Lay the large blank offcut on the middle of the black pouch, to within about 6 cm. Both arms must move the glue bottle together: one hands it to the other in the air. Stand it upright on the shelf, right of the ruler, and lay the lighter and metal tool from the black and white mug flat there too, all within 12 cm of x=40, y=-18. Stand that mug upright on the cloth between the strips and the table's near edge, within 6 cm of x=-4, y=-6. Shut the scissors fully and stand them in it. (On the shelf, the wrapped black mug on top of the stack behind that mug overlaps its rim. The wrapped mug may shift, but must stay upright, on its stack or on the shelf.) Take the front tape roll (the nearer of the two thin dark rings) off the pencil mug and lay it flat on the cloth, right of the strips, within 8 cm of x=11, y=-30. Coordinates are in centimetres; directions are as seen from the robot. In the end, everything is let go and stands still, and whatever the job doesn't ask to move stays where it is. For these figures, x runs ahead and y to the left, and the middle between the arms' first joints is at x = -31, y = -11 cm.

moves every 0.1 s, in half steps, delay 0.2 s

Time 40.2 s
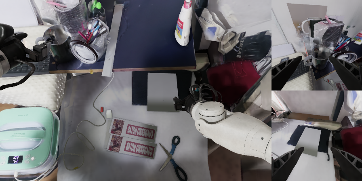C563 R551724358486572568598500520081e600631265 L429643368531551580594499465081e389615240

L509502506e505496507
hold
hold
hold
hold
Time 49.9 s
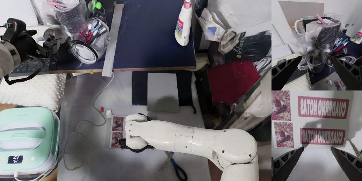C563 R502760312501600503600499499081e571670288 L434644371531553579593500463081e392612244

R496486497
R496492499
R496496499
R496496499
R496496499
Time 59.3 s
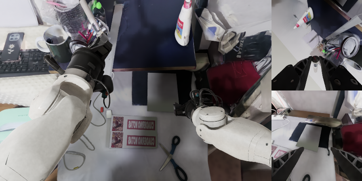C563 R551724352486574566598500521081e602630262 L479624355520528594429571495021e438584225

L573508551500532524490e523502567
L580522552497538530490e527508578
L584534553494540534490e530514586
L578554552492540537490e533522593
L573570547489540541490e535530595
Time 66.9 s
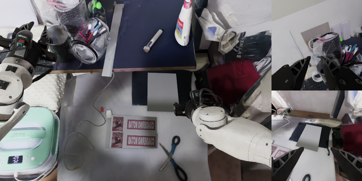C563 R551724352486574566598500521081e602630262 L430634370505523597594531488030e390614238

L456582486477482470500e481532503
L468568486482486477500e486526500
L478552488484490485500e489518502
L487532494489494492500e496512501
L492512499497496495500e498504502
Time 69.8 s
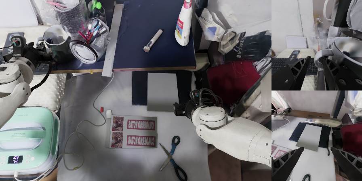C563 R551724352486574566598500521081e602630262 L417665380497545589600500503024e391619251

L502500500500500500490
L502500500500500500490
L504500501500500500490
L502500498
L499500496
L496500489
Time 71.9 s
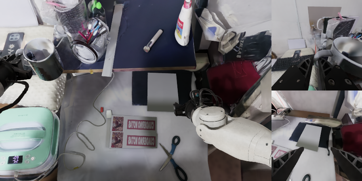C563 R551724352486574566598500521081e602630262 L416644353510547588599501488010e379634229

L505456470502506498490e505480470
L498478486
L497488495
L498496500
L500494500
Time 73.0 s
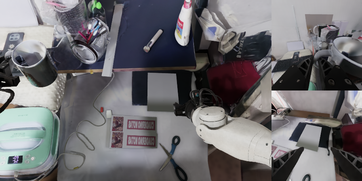C563 R551724352486574566598500521081e602630262 L417634344516546587598500482010e378638224

L500502502e500504502
L503512507e497508506
L506526513500504502490e496514511
L513542520500506502490e495522517
L516560527498506500490e494530523
L522574528496508499490e494538525
L526584529496510499490e496546526
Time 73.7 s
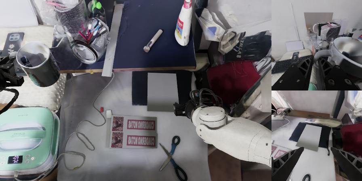C563 R551724352486574566598500521081e602630262 L418639347517546587598501480010e377642226

L532592528498512498490e496554526
L536600524498512498490e498562524
L542612517496512497490e502556514
L547618510498514500490e506568513
L556622503498516498490e509580510
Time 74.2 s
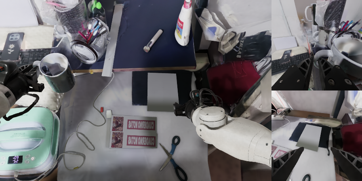C563 R551724352486574566598500521081e602630262 L424663355525547585596500472010e377655233

L558624494499516496490e514582500
L562624482499516496490e518584491
L566624471499516496490e523586482
L569618463499516494490e529584472
L571616453499514494490e533580463
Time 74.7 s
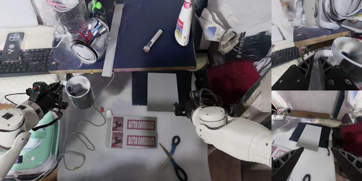C563 R551724352486574566598500521081e602630262 L437693354536547581592499460010e380675233

L570606445501514494490e536574453
L572598435501514494490e542570444
L567590430501512496490e545562439
L565580426501510496490e548554433
L563570426501510496490e550544431
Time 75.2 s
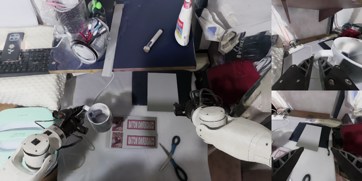C563 R551724352486574566598500521081e602630262 L453721342546545577586498450010e389695222

L561560425501510496490e552536430
L555552426500508498490e552526430
L551544429500506500490e550518431
L546536433500506500490e550510435
L541528438e547504439
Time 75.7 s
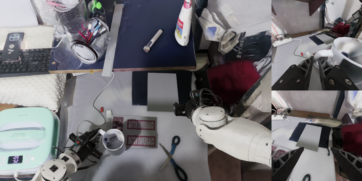C563 R551724352486574566598500521081e602630262 L466738324551544574583498444010e402705205

L536524443500504500490e544500445
L531520450500506500490e538498454
L525514458500504500490e533496461
L520510467e525494470
L518504475498502500490e520496479
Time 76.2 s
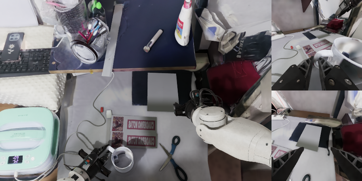C563 R551724352486574566598500521081e602630262 L474746311553545572580500441010e413706191

L513500484e512498488
L507496493e505498495
L507496497
L506494499
L504494499
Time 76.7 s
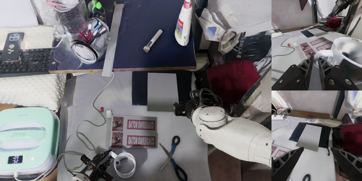C563 R551724352486574566598500521081e602630262 L476748307553546571580500440010e416705187

L504494499
L504496499
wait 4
L500502498
L500504498
L500510500
L498514500
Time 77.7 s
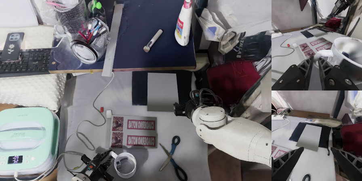C563 R551724352486574566598500521081e602630262 L477747306554546571580500440010e417705187

L498516500
L498514500
L498512500
L498508502
L498504502502500502518
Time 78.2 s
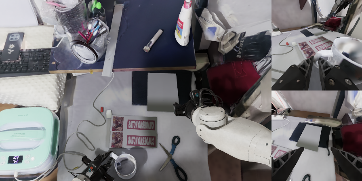C563 R551724352486574566598500521081e602630262 L477750306554546571580499440010e417705187

L498504502502500502518
L496504501500500502515
L496504501
L494506501
L496504499
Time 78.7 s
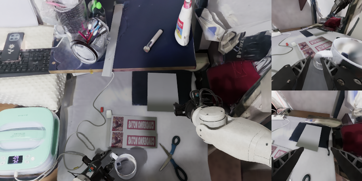C563 R551724352486574566598500521081e602630262 L477750306554545571580500440027e417705187

L496504499
L494500497
L493496495
L490490486
L487486480
L492490485
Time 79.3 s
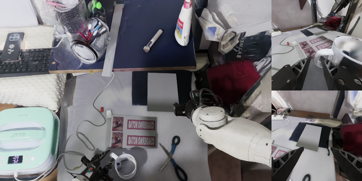C563 R551724352486574566598500521081e602630262 L475750305553546571580500440027e416704186

L492486486
L489480482
L487468480505500495500
L491460482510500491500
L492452485516500489500
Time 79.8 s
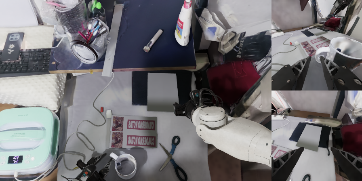C563 R551724352486574566598500521081e602630262 L472746301554545571580500440027e415699182

L494444487521500485500
L493456491515500486500
L495470493510500491500
L498486498505500495500
L500496498
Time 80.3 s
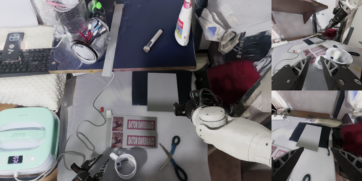C563 R551724352486574566598500521081e602630262 L470735298557529576580501440027e415692175

hold
hold
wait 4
L501496508502500500500e497504506
L497482530507498497500e493516519
L490462559511494494500e483532538
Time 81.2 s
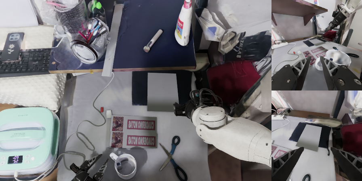C563 R551724352486574566598500521081e602630262 L470734298558527577580500440027e415693176

L485444587516490491500e478544557
L482424606520488489500e473552575
L476406618524488490500e468552592
L471388623524488488500e466546604
L465374624524486488500e464536614
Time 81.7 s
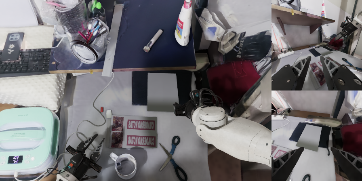C563 R551724352486574566598500521081e602630262 L466719318553512584584501446027e410701189

L462360617524486488500e466522618
L462354605524488490500e466508616
L460354593522488492500e469496610
L459360576520488491500e471486599
L461370560515488492500e476480583
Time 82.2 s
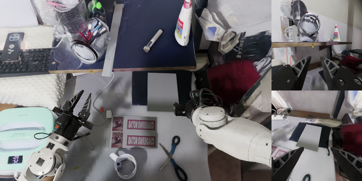C563 R551724352486574566598500521081e602630262 L457685347542488590590501457027e402708216

L466390545513490494500e480478568
L475416528511494496500e484480548
L485454516504496499500e489486527
L495484507e496494511
hold
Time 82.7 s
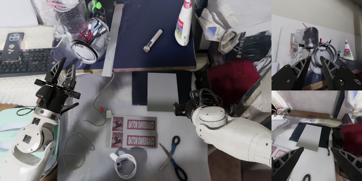C563 R551724352486574566598500521081e602630262 L448657359534474590594500465027e397704234

hold
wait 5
R460502485496488499500e490496510
R364510438487456494500e468490535
R261520364476416486500e436486564
R222526288471390479500e411488580
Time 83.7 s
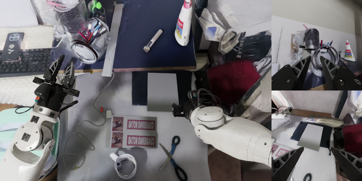C563 R545725349483576563596499528081e600630264 L448656360533474591594500466027e396703235

R332516352482430487500e443496549
R370514336484432489500e442500543
R381516307485422483500e429502547
R402510323486432487500e436504540
R464502425495472495500e475504516
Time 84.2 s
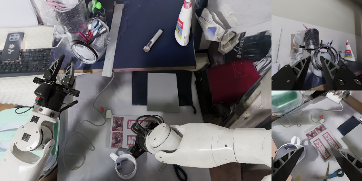C563 R497730308462589526553498585081e585628278 L448656360533474591594500466027e396703235

R491500484
hold
hold
hold
hold
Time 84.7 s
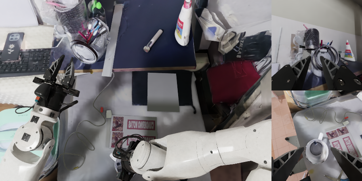C563 R489731292462591514534500594081e578628282 L448656360533474591594500466027e396703235

R498502498498498500460
R498502500498496498460
R493506503499490496460
R491508503499484494474
R491512503497482493486
R489512504497484493495
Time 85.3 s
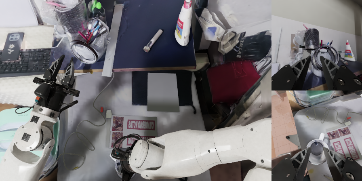C563 R488732292463592511529500596032e576628283 L448656360533474591594500466027e396703235

R491514505497486493500
R489514502499486494500
R491518503499490496500
R491520503498494498500
R493524503
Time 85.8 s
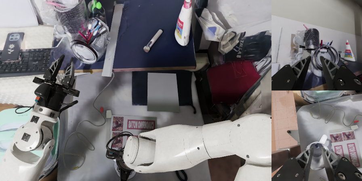C563 R485735292467594505516500599023e570629286 L448656360533474591594500466027e396703235

R494526501
R496526501
R496526501
R498520502
R500514500
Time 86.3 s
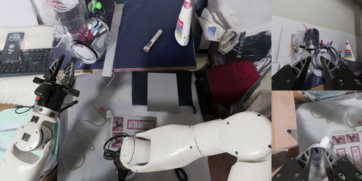C563 R483740293467594504514500599023e566632288 L448656360533474591594500466027e396703235

R500506502500500498477
R502504500500500498477
R502502500500500500487
R502502500500500500487
R502502500498500500487
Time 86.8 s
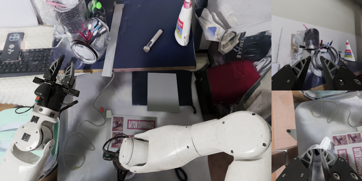C563 R482742293467594505515500599014e565633289 L448656360533474591594500466027e396703235

R502496498
R504490499
R504476499
R504466499
R502448500
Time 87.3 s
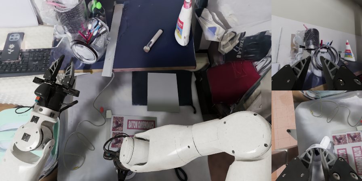C563 R483741293468595504515501599014e566632288 L448656360533474591594500466027e396703235

R502436500
R498418502
R498408502
R495404503
R495408503
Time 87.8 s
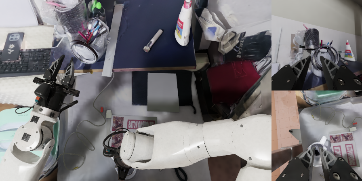C563 R485726292468595503515502599014e570624283 L448656360533474591594500466027e396703235

R495430503e500444464
R496450501e491450468
R501476504
R501492504
hold
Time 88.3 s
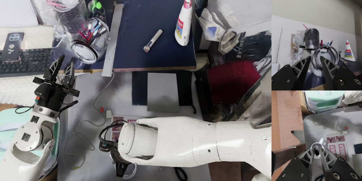C563 R484710293467594504515501599014e572612276 L448656360533474591594500466027e396703235

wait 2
R499496504502498500490e498496498
R502490513506496499490e499492494
R502484523513492498490e500486488
R504478533518486499490e501480484
R509470540523484498490e502474476
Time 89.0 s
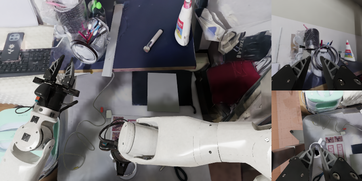C563 R484708294468594506512498599014e572611274 L448656360533474591594500466027e396703235

R514462549527482496490e503470470
R517456554530478493490e504468466
R523450555532476489490e504468464
R529444556535474486490e505466458
R535440557536474482490e504466454
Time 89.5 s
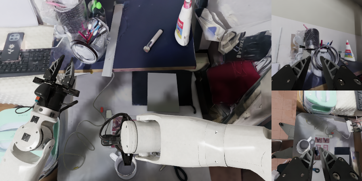C563 R488700306470593522494475597014e572604268 L448656360533474591594500466027e396703235

R541436556534474479490e504468454
R546432554535476475490e504470452
R550430553533480473490e502472452
R553428548531482471490e502474452
R555426546532486469490e504478454
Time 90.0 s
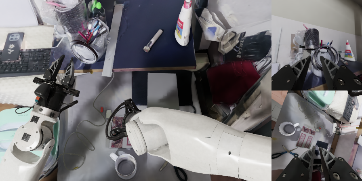C563 R498685320479588544464452580014e573596257 L448656360533474591594500466027e396703235

R554428542529488471490e503480456
R551432535525492474490e503484460
R548436528522496475490e502488464
R537446521518496479490e503490470
R528460515513498486490e502494478
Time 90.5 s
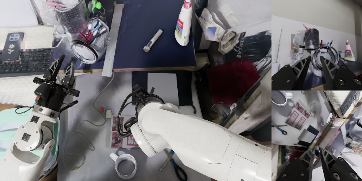C563 R511667330496578563442447562014e574591247 L448656360533474591594500466027e396703235

R517476509507500493490e502496486
R508488503e501498494
R502496500
hold
hold
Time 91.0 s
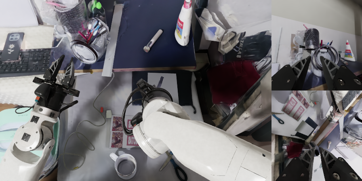C563 R516660333502572569437447557014e573590243 L448656360533474591594500466027e396703235

hold
R506502515503500494490e493498505
R522512552511498484490e472496520
R541524594519496469490e447496540
R556532623526492456490e424500556
R556534635530484444490e408506565
R547534630527476436490e401516568
